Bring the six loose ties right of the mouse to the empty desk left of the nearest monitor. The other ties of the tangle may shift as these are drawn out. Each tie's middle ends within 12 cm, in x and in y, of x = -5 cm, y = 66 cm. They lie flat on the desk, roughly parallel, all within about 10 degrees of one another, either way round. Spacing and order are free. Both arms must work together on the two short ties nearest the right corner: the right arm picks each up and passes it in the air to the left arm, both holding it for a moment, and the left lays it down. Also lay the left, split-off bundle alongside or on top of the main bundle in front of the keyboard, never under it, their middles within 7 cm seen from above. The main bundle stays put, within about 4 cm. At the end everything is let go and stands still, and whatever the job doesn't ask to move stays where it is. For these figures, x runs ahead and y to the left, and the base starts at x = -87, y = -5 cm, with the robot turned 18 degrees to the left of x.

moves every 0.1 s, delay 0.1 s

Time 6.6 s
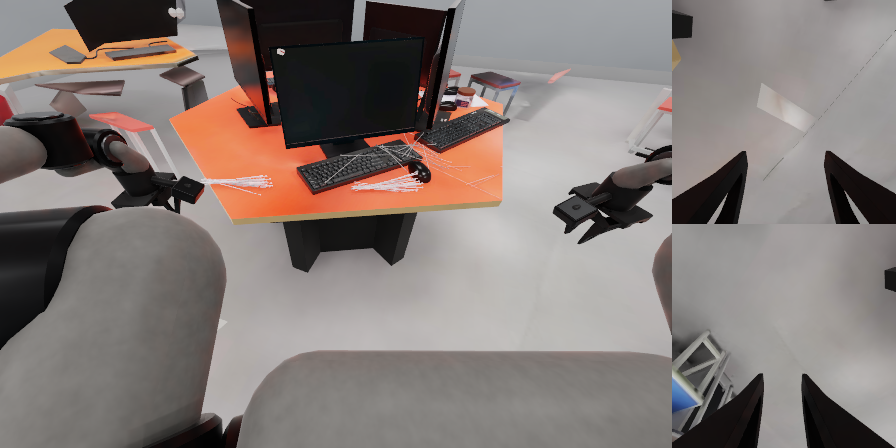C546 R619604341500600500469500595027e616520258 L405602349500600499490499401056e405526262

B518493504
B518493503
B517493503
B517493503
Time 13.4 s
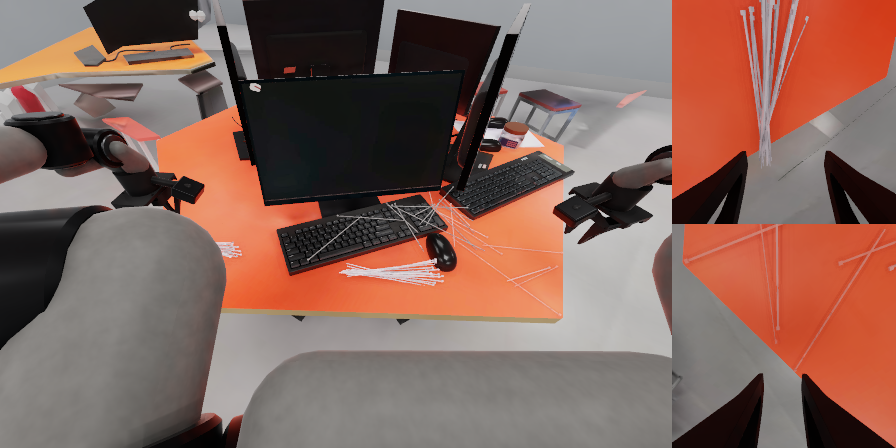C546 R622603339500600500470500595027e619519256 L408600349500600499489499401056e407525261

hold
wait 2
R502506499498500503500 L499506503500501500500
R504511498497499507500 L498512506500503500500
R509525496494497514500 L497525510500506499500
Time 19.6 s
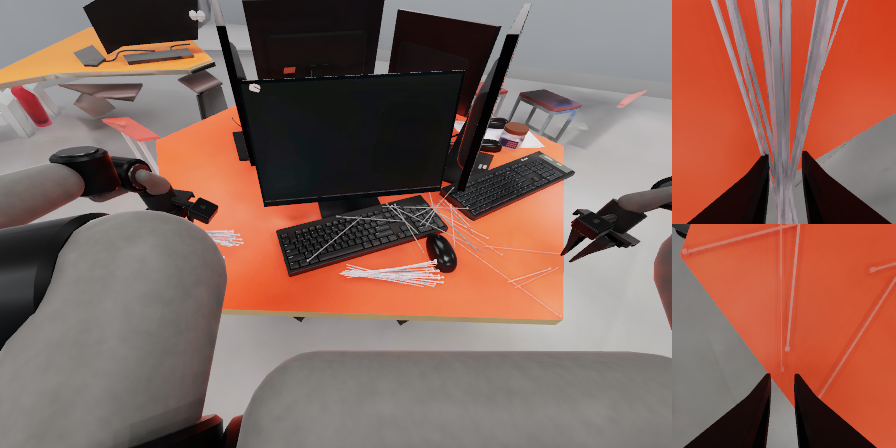C546 R627618337468594487462500593016e619546266 L415614348501600501479501402023e406534263

L546492468
L550490474
L552490480
L557494485
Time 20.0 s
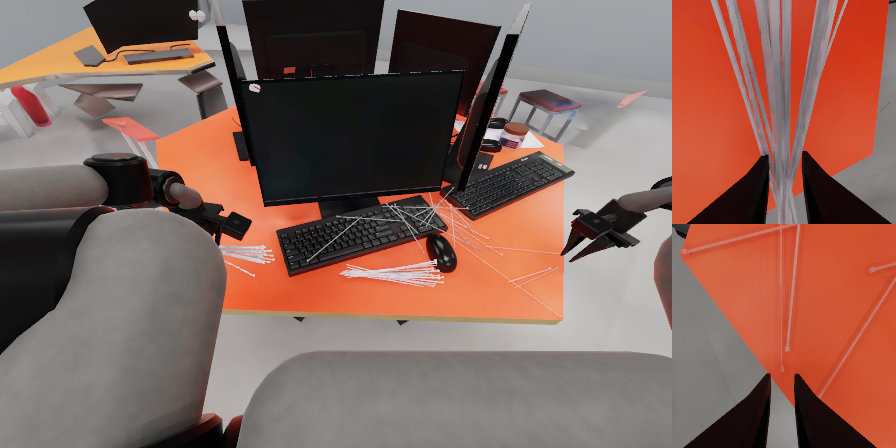C546 R627618337468594487462500593016e619546266 L436611337500600500479500402023e407525260

L560498488
L563499490
L565499490
L567498491
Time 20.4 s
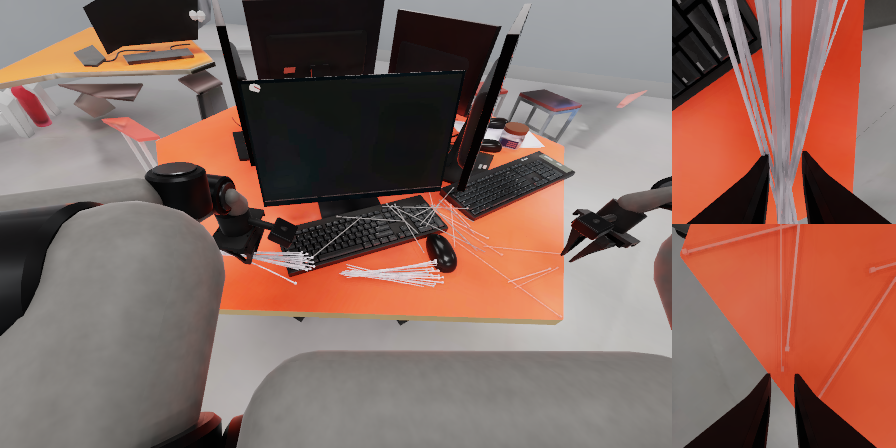C546 R627618337468594487462500593016e619546266 L459613329500600496481496402023e408534265

L567489500503502499490
L567491499503502499490
L568496493
L567497494e537508549
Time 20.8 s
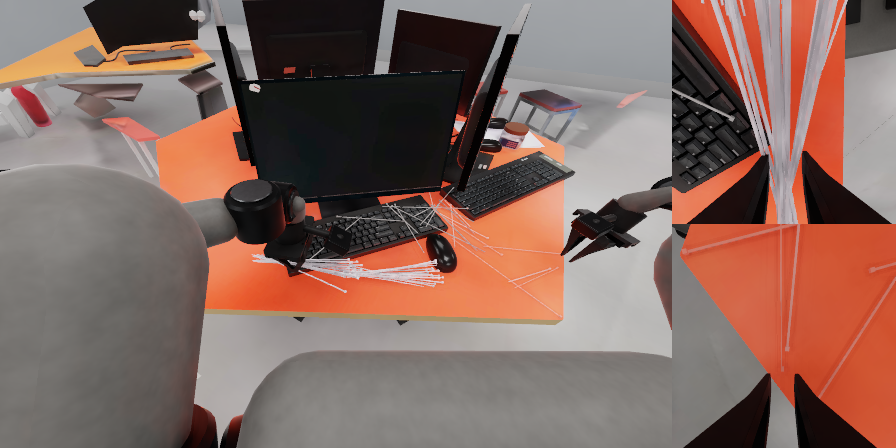C546 R627618337468594487462500593016e619546266 L484611327500600498480498402023e417545279

L565496496e543497551
L565493499503501500490
L567494497502501499490
L562504493
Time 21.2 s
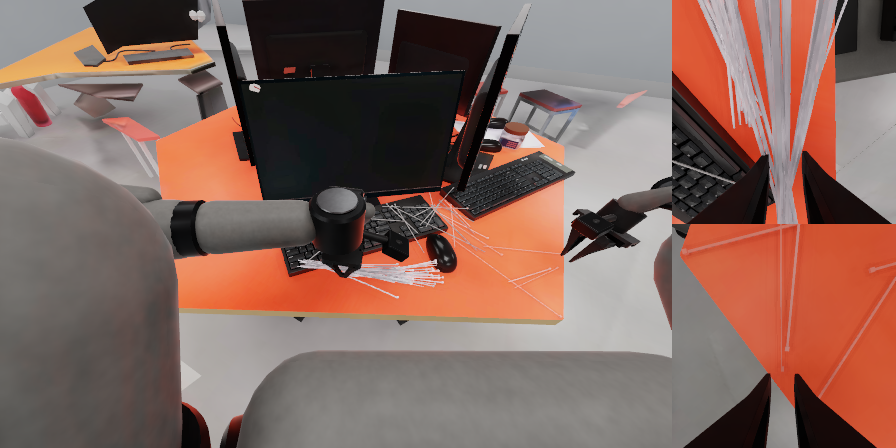C546 R627618337468594487462500593016e619546266 L508612324500600499481499402023e434548295

L558510493e553506530
L541519495e539509518
L527522498
L511522500
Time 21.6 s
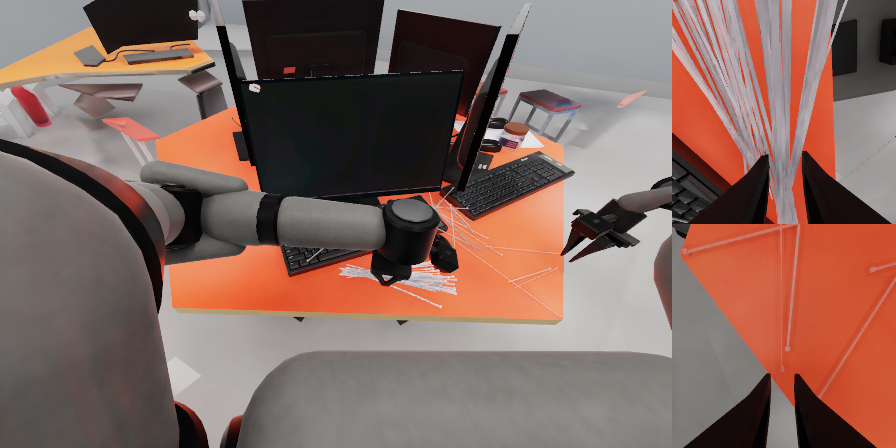C546 R627618337468594487462500593016e619546266 L525617323500600501479501402023e449552304

L504522496
L503511499
L503505499
L503502500
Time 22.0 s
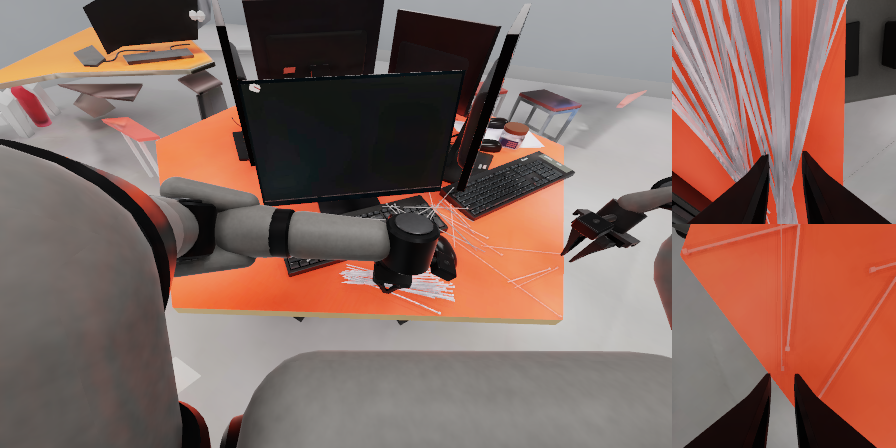C546 R627618337468594487462500593016e619546266 L525623322500600499480499402023e451556304

L503501500
L503501500
L503501500
L502501500
L502500500
L502500500
L502500500
L502501500
L502501500
L502501499
hold
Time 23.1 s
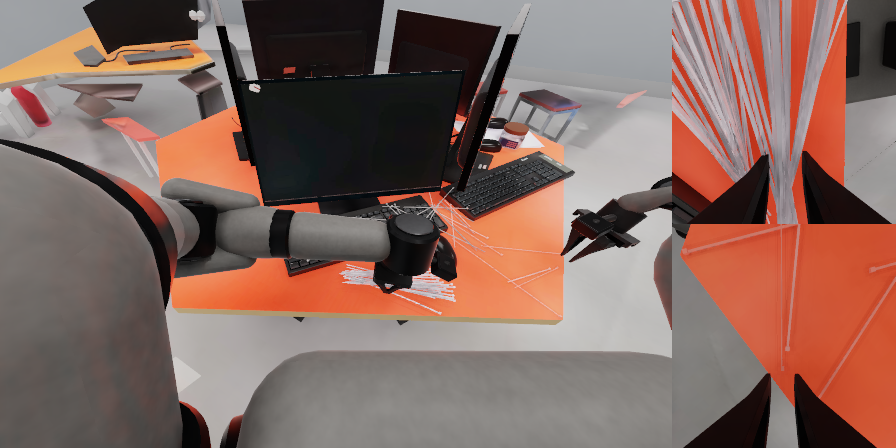C546 R627618337468594487462500593016e619546266 L525623322500600499480499402023e451556304

hold
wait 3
R500503499 L500501500
R499506499 L500502500
R499513499 L500505500
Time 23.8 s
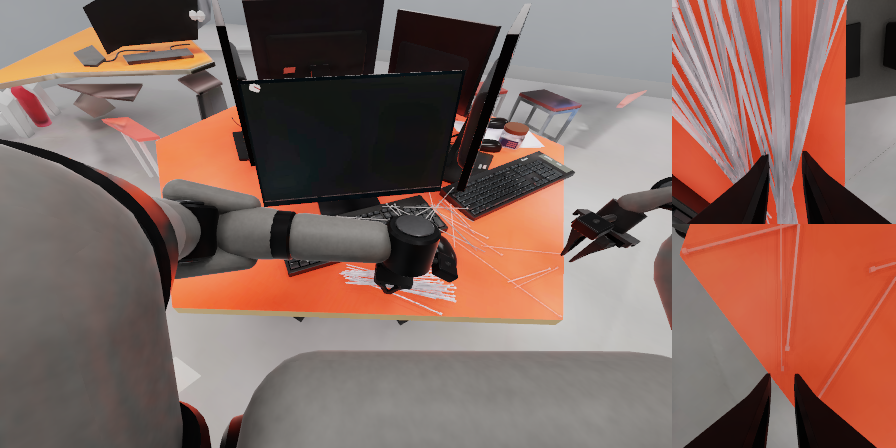C546 R627619337468594487462500593016e619547266 L525624322500600499480499402023e451557304

R498519500 L500507500
R497521499 L500507499
R497517500e496505507 L500506499
R499509501e496499508 L500503500
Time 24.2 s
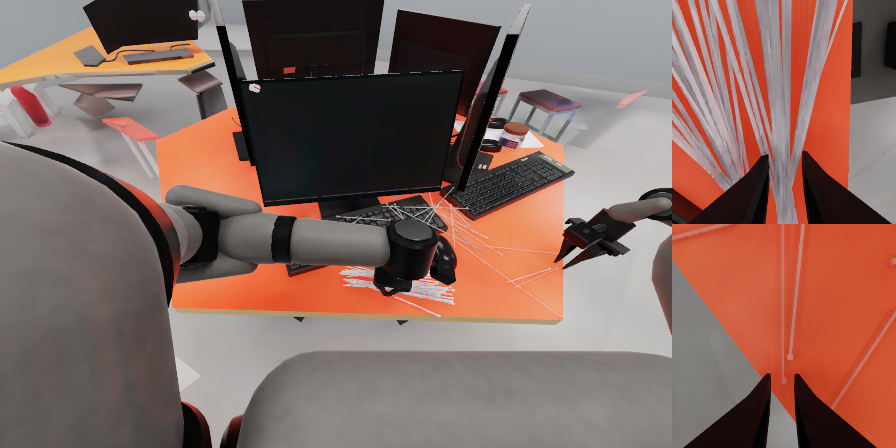C546 R627627336468594486462501593016e618550267 L525626322500600499480499402023e451558303

R500506502
R499504503 L500500500500500500514
R499504502 L500500500501500500511
R498502502 L500500500501500500509
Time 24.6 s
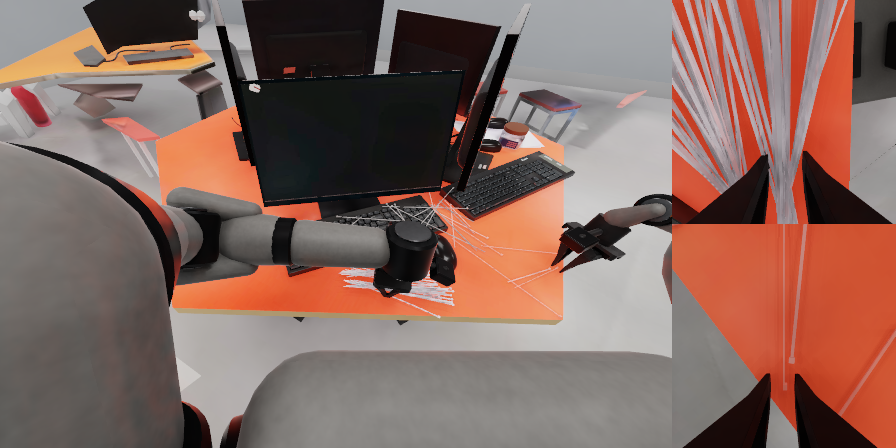C546 R627628337468594487462500592017e617550269 L525627322500600500479500402032e451559303

R498502501
R498502501501500501483
R498502501501500501483e498498504
R498502501500500501495e498498504
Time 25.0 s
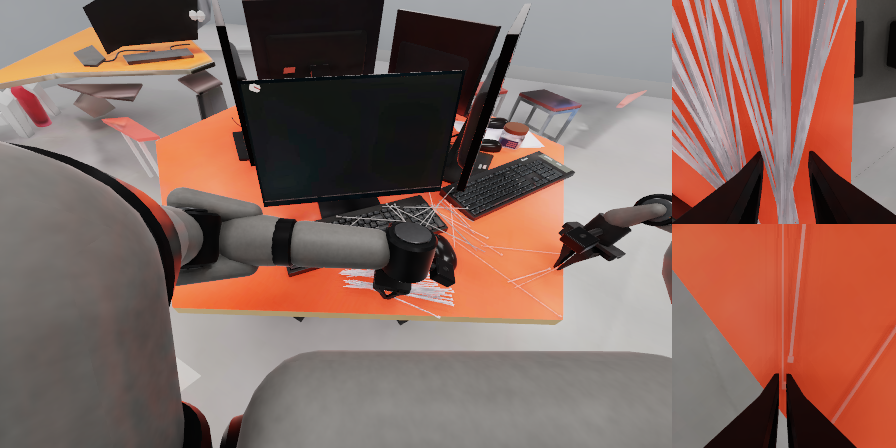C546 R627628337468594488462499593002e617550269 L525627322500600500479500402032e451559303

R499502501
R498502500
R498502499
R499502499
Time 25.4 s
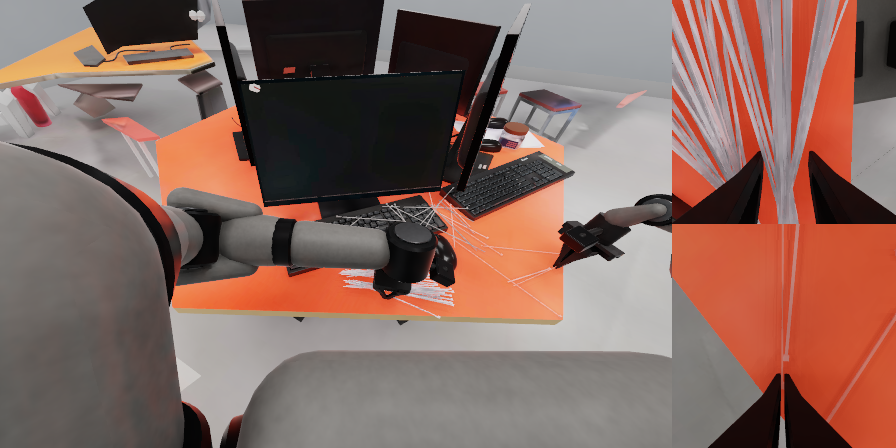C546 R627628338467594489462498593002e617550270 L525627322500600500480500402032e451559303

R499502499
R499502499
R499502499
R499502499
R499502499
R499502499
R499502499
R498502498
R499501499
R499501499
R499502498
R499501499
R499497498 L500494501
R499492499 L500489501
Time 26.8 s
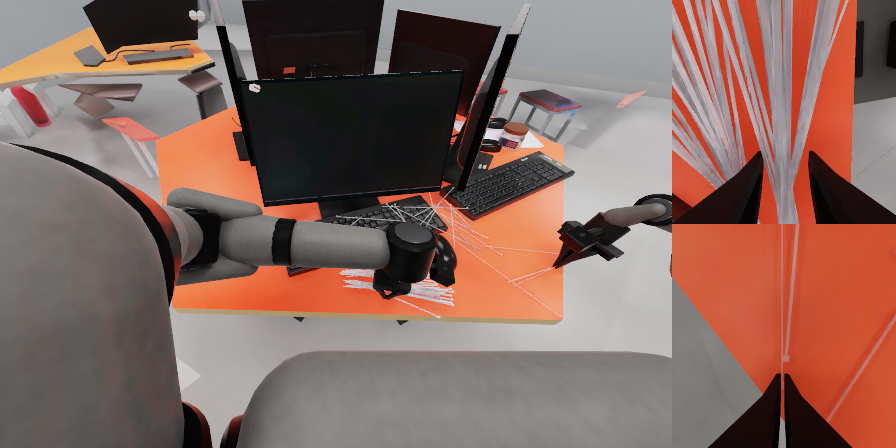C546 R627628338467594488462498592002e617549270 L525627322500600500480500402032e451558304

R496478499 L500478499
R495466501 L499468500
R484454504501504499498 L495463505499500495500
R474449506501507499498 L490464510498499491500
